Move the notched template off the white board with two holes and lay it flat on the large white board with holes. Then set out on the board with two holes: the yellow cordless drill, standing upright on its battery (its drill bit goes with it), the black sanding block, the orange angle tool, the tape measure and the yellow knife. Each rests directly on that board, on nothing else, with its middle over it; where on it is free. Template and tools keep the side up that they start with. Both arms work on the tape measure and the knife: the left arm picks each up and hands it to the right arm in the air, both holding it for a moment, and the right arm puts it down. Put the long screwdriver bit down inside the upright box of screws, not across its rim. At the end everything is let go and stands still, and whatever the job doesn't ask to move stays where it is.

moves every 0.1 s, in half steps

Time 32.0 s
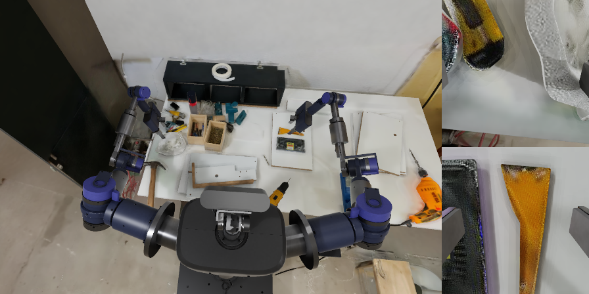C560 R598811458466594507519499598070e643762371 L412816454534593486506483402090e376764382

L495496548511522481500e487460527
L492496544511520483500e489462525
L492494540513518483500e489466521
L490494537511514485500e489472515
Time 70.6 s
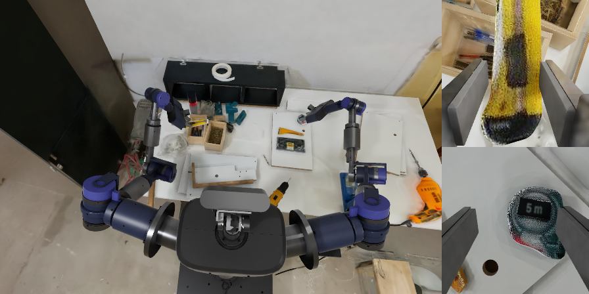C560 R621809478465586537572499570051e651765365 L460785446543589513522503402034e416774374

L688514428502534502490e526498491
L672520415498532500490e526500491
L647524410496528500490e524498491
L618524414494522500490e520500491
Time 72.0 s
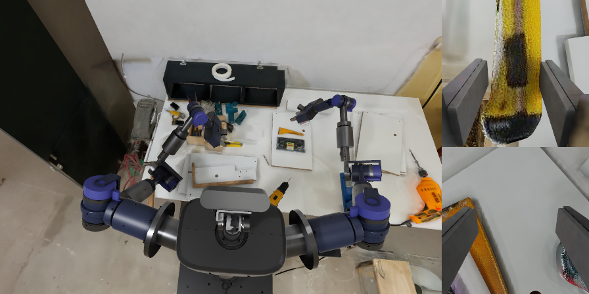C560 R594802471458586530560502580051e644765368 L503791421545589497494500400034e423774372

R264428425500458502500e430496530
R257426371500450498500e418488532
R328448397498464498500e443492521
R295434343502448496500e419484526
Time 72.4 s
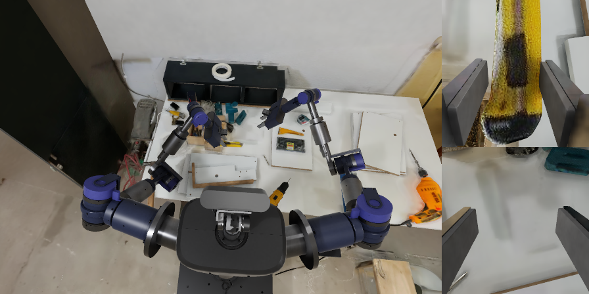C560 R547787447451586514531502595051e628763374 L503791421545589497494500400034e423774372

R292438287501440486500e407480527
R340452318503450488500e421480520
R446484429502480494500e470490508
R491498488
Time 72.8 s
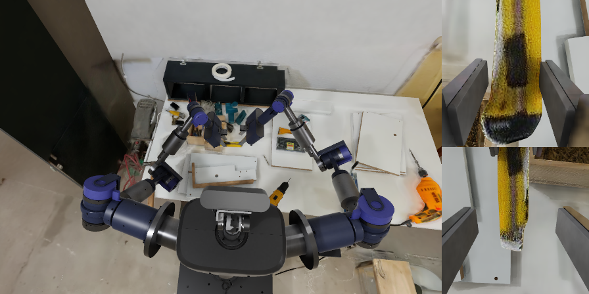C560 R522780420455589502505500600051e616760378 L503791421545589497494500400034e423774372

hold
hold
hold
R486528499500502500500e497514490
R462582496500504500500e488538471
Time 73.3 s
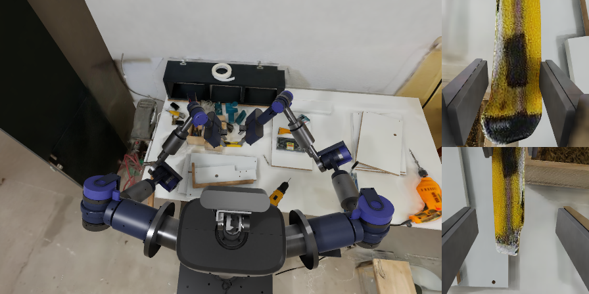C560 R520784421454589504507500600051e615761377 L503791421545589497494500400034e423774372

R459596490e486544467
R479552491e495524480
R496514496
hold
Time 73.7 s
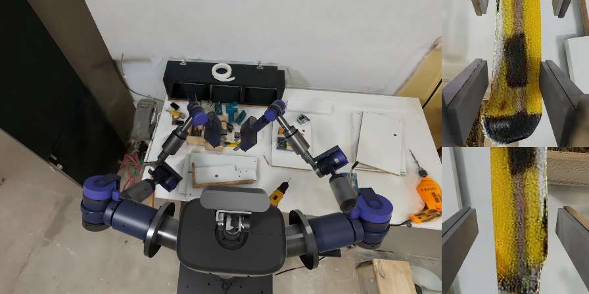C560 R516795419455589503507501600051e614766373 L503791421545589497494500400034e423774372

hold
hold
R500500500500502500464
R500500500500502500464
R500500500500500500482
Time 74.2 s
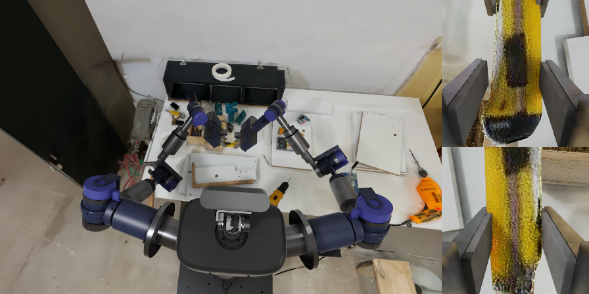C560 R516795419455589503508500600028e614766373 L503791421545589497494500400034e423774372

R500500498500500500488
R500500500500500500488
R500500500500500500488
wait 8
L500500500500500500516
L500500500500500500516
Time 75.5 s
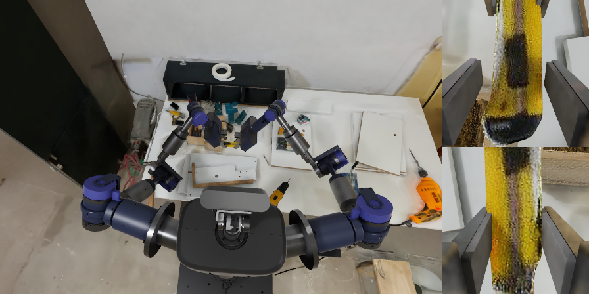C560 R516795419455589503508500600028e614766373 L503791421545589497494500400046e423774372

L500500500500498500508
hold
hold
hold
L488478501
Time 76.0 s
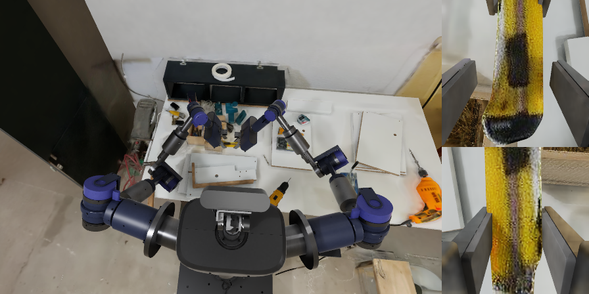C560 R516795419455589503508500600028e614766373 L503791421545589497494500400049e423773372

L476456501
L468440502
L466428502
L450420493e478470537
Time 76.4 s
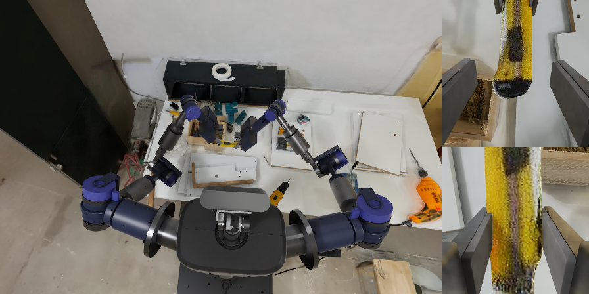C560 R516795419455589503508500600028e614766373 L496778420545589497495499400049e422770376

L437416481e472472536
L429414478
L431414478
L431414478
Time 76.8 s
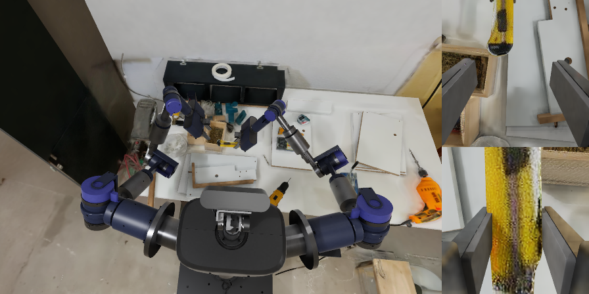C560 R516795419455589503508500600028e614766373 L481760415545589497495499400049e418764383

L431414478
L461450488
L492486498
hold
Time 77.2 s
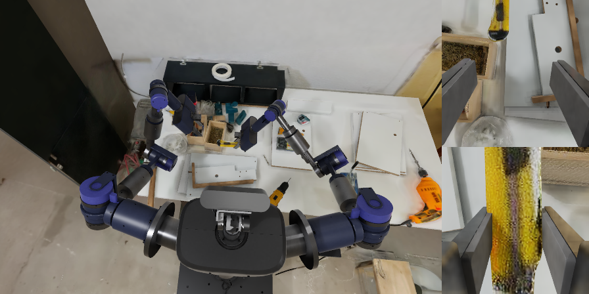C560 R516795419455589503508500600028e614766373 L474751414545589498495500400049e418759387

hold
R511506517500504500490e508500502
R544520564498512500490e528494504
R593542619496524500490e555488509
R645558660496536500490e577484508
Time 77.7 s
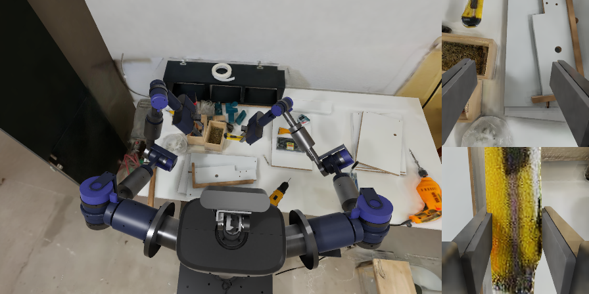C560 R529801436455589507520502598028e621764374 L474751414545589498495500400049e418759387

R692566680498542500490e588480505
R728564678500546500490e594476503
R749560659502548500490e592474499
R741550625504544498490e582476496
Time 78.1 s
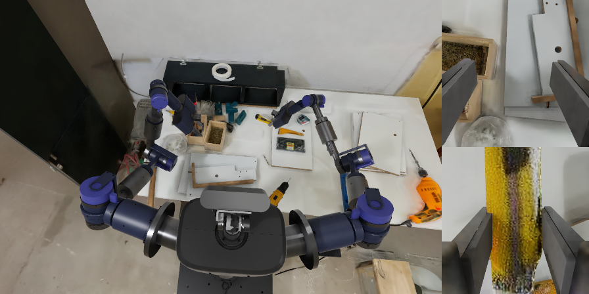C560 R577814471460589522551501586028e639760375 L474751414545589498495500400049e418759387

R701536587504534498490e562480495
R625520547502520498490e536486496
R547508515500508500490e514494499
R508500504
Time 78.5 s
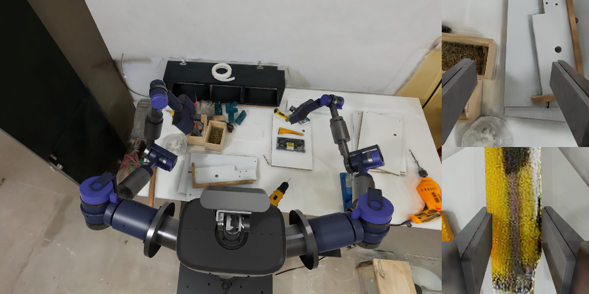C560 R599818480464589528561500579028e647757374 L474751414545589498495500400049e418759387

hold
hold
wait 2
R500512500
R500524500
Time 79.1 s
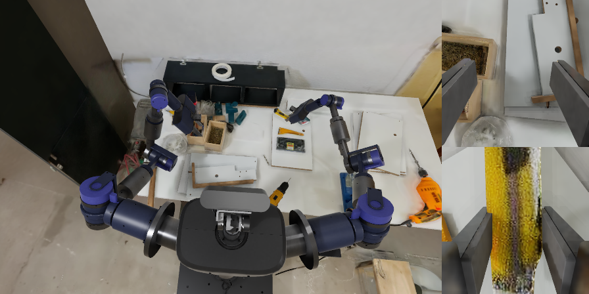C560 R599818481464589529561500579028e646757374 L474751414545589498495500400049e418759387

R500530500
R500524500
R500516500
R498510500
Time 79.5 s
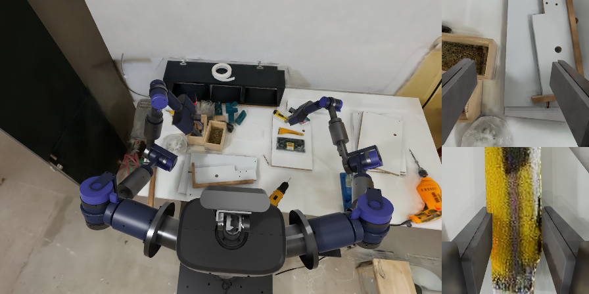C560 R599822481464589529561500579028e645758374 L474751414545589498495500400049e418759387

R498506500500500500516e488508497
R500502500500500500516e490508499
R500502498500500500506
hold
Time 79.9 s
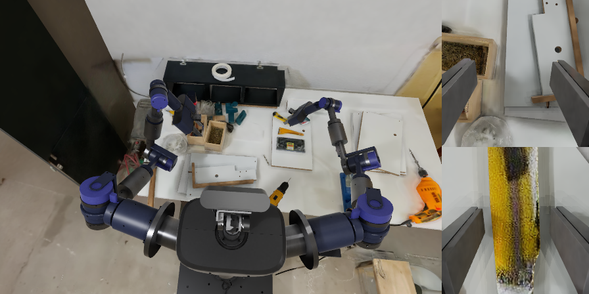C560 R599824481464589528561500579043e644759373 L474751414545589498495500400049e418759387

hold
hold
R500484500
R500470500
R495444480500500500537
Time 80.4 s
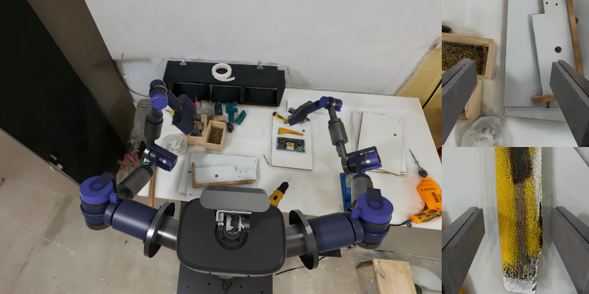C560 R598820480464589528561500579051e645759373 L474751414545589498495500400049e418759387

R490424460500500500537
R494454472500500500520
R502490492
hold
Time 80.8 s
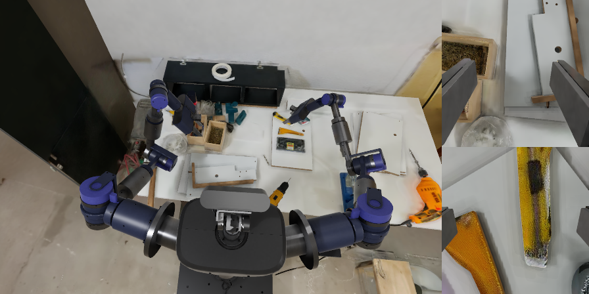C560 R597810476463589529561500579080e649759372 L474751414545589498495500400049e418759387

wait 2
R492494494500498500500e500500500
R465480478500490504500e498502498
R430458456500478508500e498504498
R400440427501468510500e496506498
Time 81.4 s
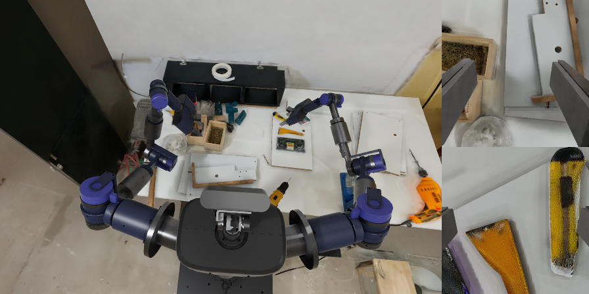C560 R587805469458587524552502585080e649760371 L474751414545589498495500400049e418759387

R382426398501460510500e494508496
R375418367501452510500e494510496
R379416334501444510500e494510494
R395418307502436506500e494512494
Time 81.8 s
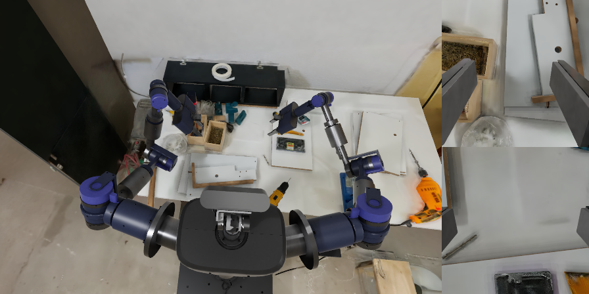C560 R562787438446584505516504599080e647761370 L474751414545589498495500400049e418759387

R420426288504432502500e492512494
R448438276504430500500e492512494
R478452277504430496500e492512492
R509468287508432492500e492510494
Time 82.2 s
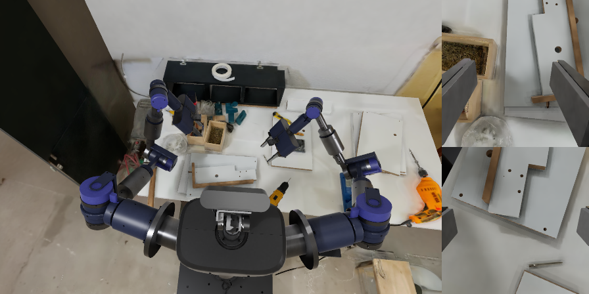C560 R553775391452585481465501594080e646764369 L474751414545589498495500400049e418759387

R532482306510436491500e494512492
R549494333509442489500e496510492
R557502365509448487500e494508496
R555506397509458489500e494506496
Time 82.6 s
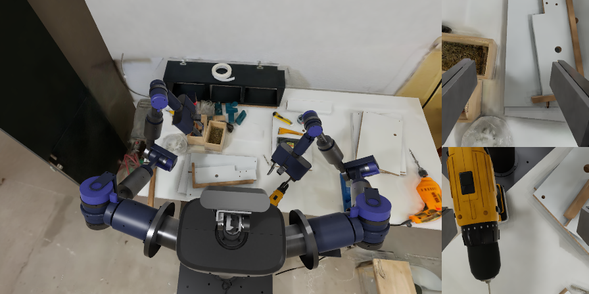C560 R563774358469590470431500572080e645766368 L474751414545589498495500400049e418759387

R542506428508470492500e496504496
R526504461506482496500e498502498
R509502487502494498500e500500500
R502500498
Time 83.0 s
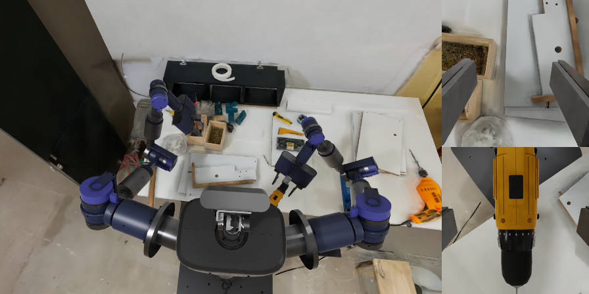C560 R567775350475592470423500564080e644766367 L474751414545589498495500400049e418759387

hold
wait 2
R498510496
R494522492
R493526490
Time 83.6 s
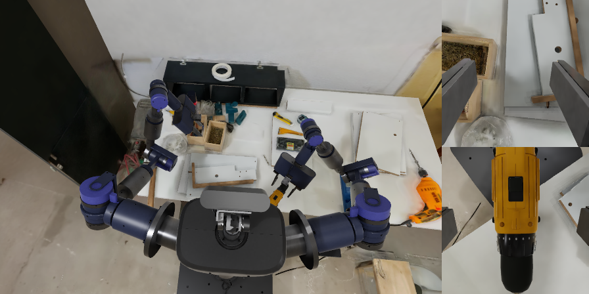C560 R566777349475592470423500564080e644768366 L474751414545589498495500400049e418759387

R493526490e493526478
R494526492e491526476
R491528490
R493528490
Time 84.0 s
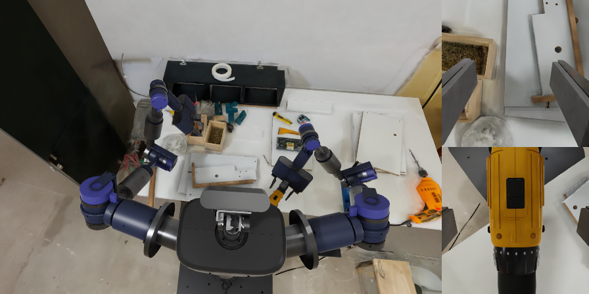C560 R565783348475592470423500564080e644772362 L474751414545589498495500400049e418759387

R496516494
R496516494
R494522492
R493526490
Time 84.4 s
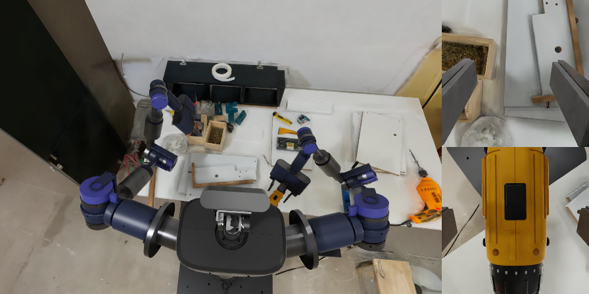C560 R564787346475592470423500564080e645774359 L474751414545589498495500400049e418759387

R493526490e495522476
R493526490e495522474
R493526488
R494524492
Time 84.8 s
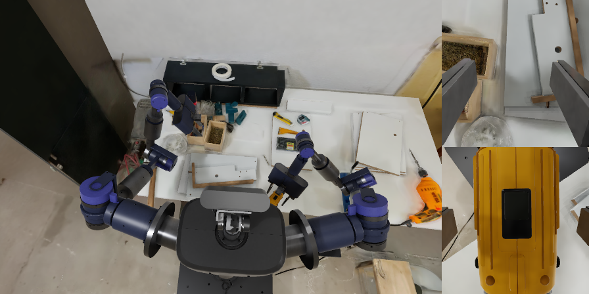C560 R562793344475592470423500564080e645778355 L474751414545589498495500400049e418759387

R494520494
R496514496
R498510496
R500504498500498500460e493510490
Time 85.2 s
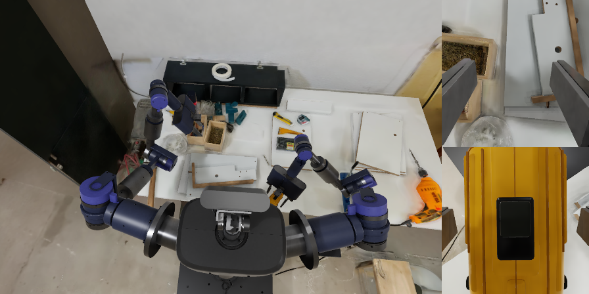C560 R562796343475592470423500564071e645779353 L474751414545589498495500400049e418759387

R500502498500498500460e494508492
R498500498500500502460
R500500500500500500473
R500500500500500500474
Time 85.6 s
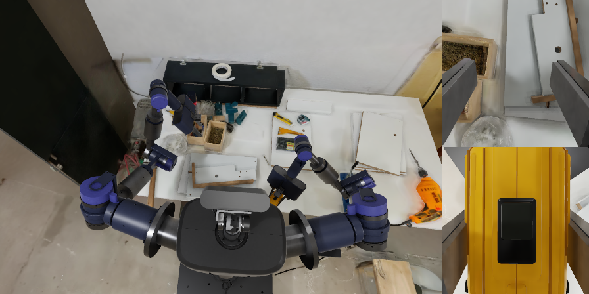C560 R562796343475592470423500563047e644780353 L474751414545589498495500400049e418759387

R500500500500500500474
R500484500
R500470500
R507460510500508500490
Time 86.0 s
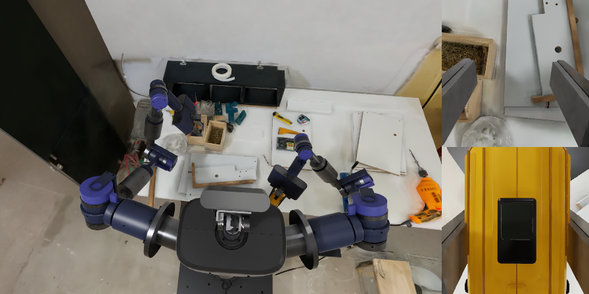C560 R562792343476592469423501564047e643779354 L474751414545589498495500400049e418759387

R513454521502518502490
R509472516502512502490
R502492504e492502500
Re490506497
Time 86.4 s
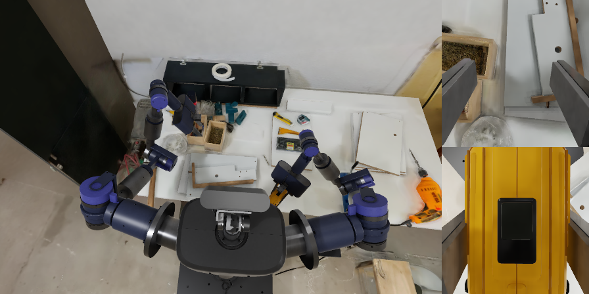C560 R564788345473592472428500569047e643778356 L474751414545589498495500400049e418759387

hold
hold
hold
R505500518498504500490e510494501
R522502565496520498490e542480504
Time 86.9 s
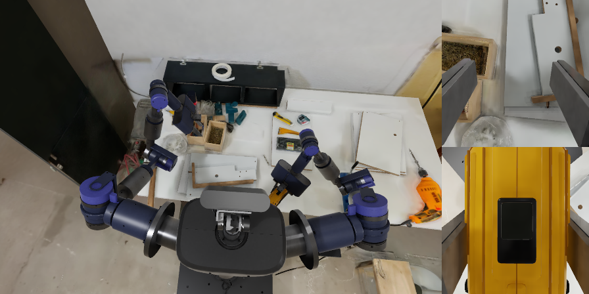C560 R564788349472592472430501572047e645776356 L474751414545589498495500400049e418759387

R549506628494538496490e580460506
R584506678494552496490e610442500
R623502708498562498490e624430489
R658494712502566498490e623424479
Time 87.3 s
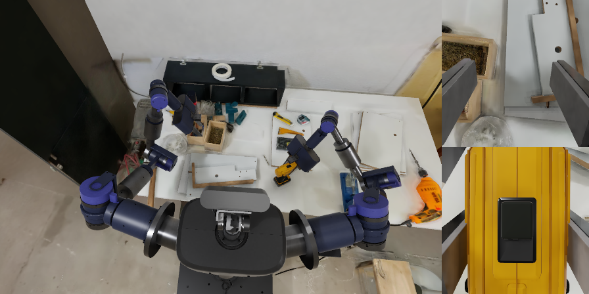C560 R584789386464592482462504593047e666765355 L474751414545589498495500400049e418759387

R675484691506562498490e609426472
R662480647508550500490e585440471
R609484586506532500490e551462477
R544492530502514500490e520484491
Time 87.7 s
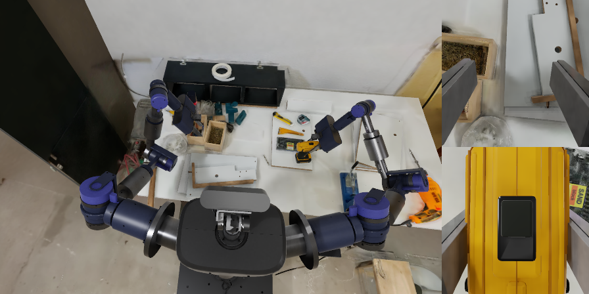C560 R612786412462592497492500600047e681754350 L474751414545589498495500400049e418759387

R506498504
hold
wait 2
R500512500
R500524500
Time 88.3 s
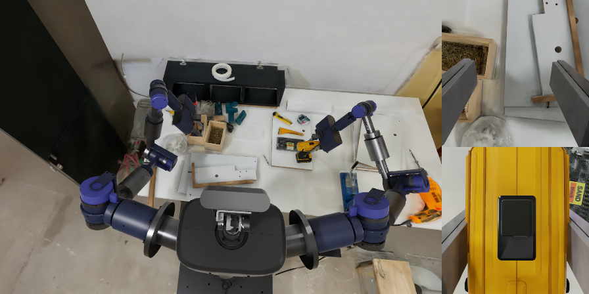C560 R612787412461592497493500600047e682754349 L474751414545589498495500400049e418759387

R500530500
R500524500
R500516498
R500512500
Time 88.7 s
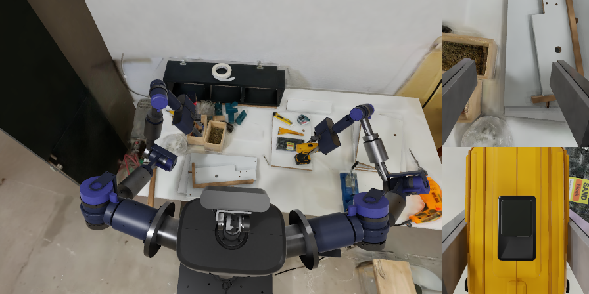C560 R612791412461592497493500600047e682756348 L474751414545589498495500400049e418759387

R500506500500500500524
R500502500500498500524
R502500500500498500515
hold
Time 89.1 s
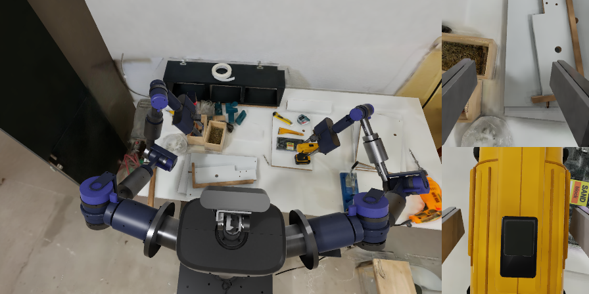C560 R612791413461592497492500600070e682756348 L474751414545589498495500400050e418759387

hold
hold
R500486500
R500470500
R500446500
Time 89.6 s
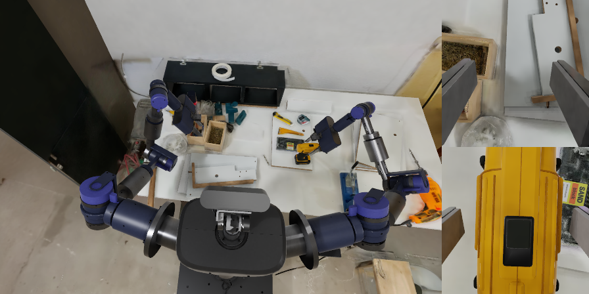C560 R612787412461592497492500600070e682755350 L474751414545589498495500400050e418759387

R500428500
R476416505500516500460
R454412508500530500460
R446410509502532500475
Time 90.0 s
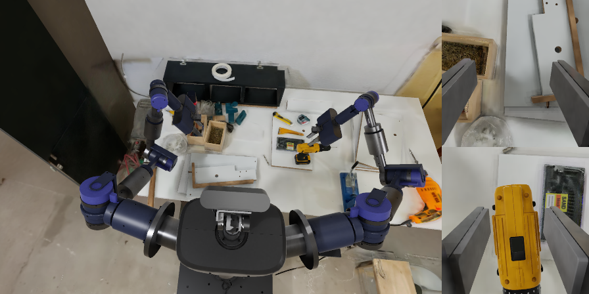C560 R606770413461592502508501600033e677751358 L474751414545589498495500400050e418759387

R449410511502532500493
R447410511502532500500e433486566
R446410509502532500500e420484570
R444410509502532500500
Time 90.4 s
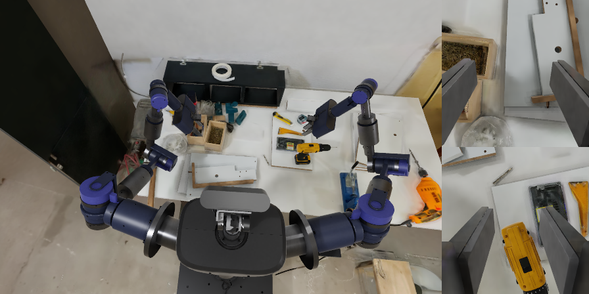C560 R595751415463592512533501594029e664747371 L474751414545589498495500400050e418759387

R444410509502532500500
R468448506502516500500
R490484503e475500513
Re484508503
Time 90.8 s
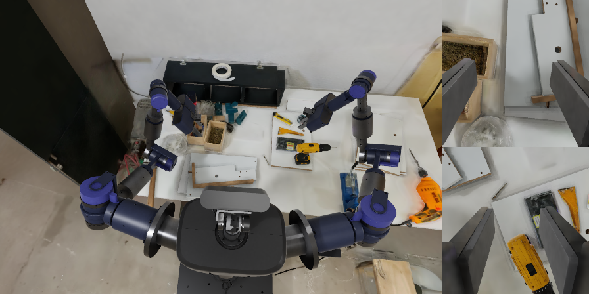C560 R589742416465592518543499590029e656742378 L474751414545589498495500400050e418759387

hold
hold
hold
R490518507496506500500e490510501
R463568524484522499500e468530500
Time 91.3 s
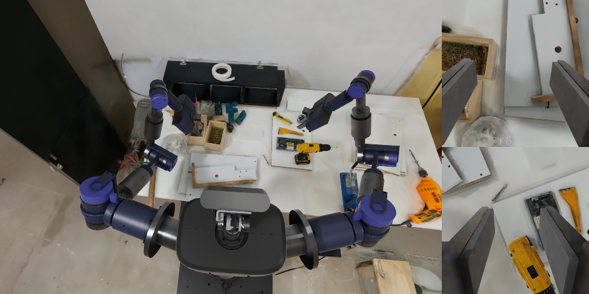C560 R588745418465592517547502588029e653745378 L474751414545589498495500400050e418759387

R430634540472542494500e442556497
R410692537465554484500e419574488
R407732521467558476500e405586479
R416744499472556469500e404588467
